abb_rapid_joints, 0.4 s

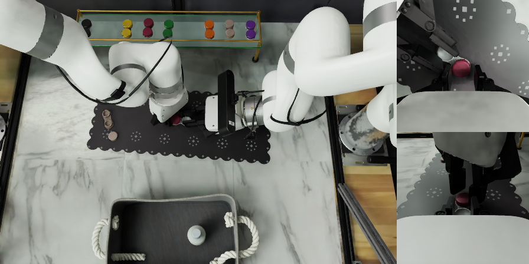R joints -7 24 -28 172 66 181, 41 -43 25, 1 94 -34, 100 -1 0, 22. L joints 7 27 -67 -5 39 237, 49 2 20, 0 0 -100, -69 73 0, 35. Camera -340 -81 978, 34 1 -94, 1 -100 -1
T_ROB_R: MoveAbsJ [-7.3,23.7,-28.3,172.5,65.6,180.5], vmax, fine, tool0;
T_ROB_R: g_MoveTo 22.2;
T_ROB_L: MoveAbsJ [6.9,27.3,-67.1,-4.8,39.5,237.1], vmax, fine, tool0;
T_ROB_L: g_MoveTo 35.4;

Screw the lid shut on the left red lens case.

T_ROB_R: g_MoveTo 15.7;
T_ROB_L: MoveAbsJ [6.0,25.3,-63.7,-4.3,36.2,197.6], vmax, fine, tool0;
T_ROB_L: g_MoveTo 35.1;
